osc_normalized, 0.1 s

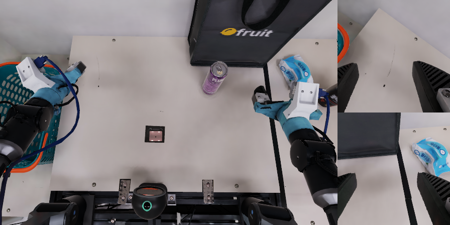R 347 -338 299, 80 -12 -58, -12 -99 3, 82. L 411 301 276, 77 4 -63, 38 -83 42, 72. Camera 126 -8 860, 26 -1 -96, 1 -100 1

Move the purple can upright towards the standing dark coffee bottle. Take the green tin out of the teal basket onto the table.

[0.000, 0.056, -0.009, 0.003, 0.015, 0.041, -0.74, -0.010, 0.086, -0.015, -0.010, 0.037, 0.071, -0.52]
